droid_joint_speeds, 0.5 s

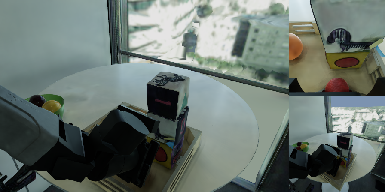R joints -35 114 62 11 -28 -21, 426 -216 29, 82 1 -57, 0 -100 -2, 43. Camera 152 -406 433, 73 48 -50, 56 -83 2

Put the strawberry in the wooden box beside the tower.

[0.00, 0.00, 0.00, 0.01, 0.00, 0.00, 0.24]
